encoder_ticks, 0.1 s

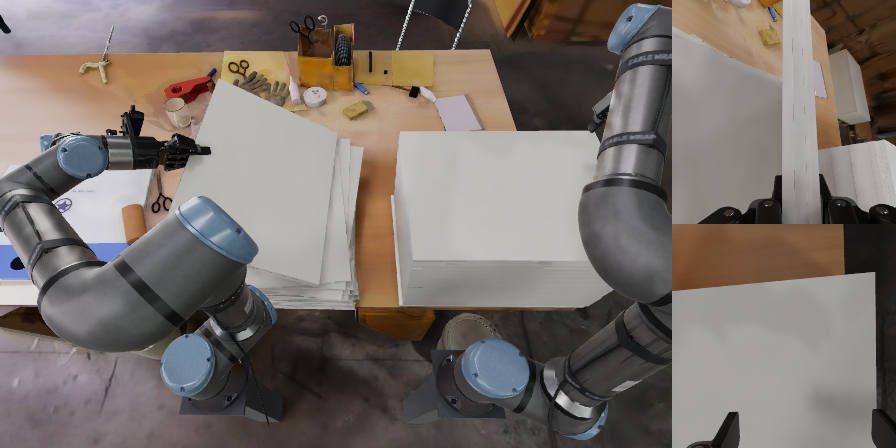R joints -113 -103 -66 -106 101 -21, 482 -616 393, 1 21 -98, -5 -98 -21, 88. L joints -40 -82 -109 -109 35 55, 486 347 329, 43 -76 -49, -6 -57 82, 24. Camera -153 -11 1030, 52 3 -85, 1 -100 -2
761,877,1301,845,3202,1805,88,1589,1110,804,808,2448,2676,24

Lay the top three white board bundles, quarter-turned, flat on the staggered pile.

761,877,1301,845,3202,1805,88,1600,1087,788,836,2454,2692,0
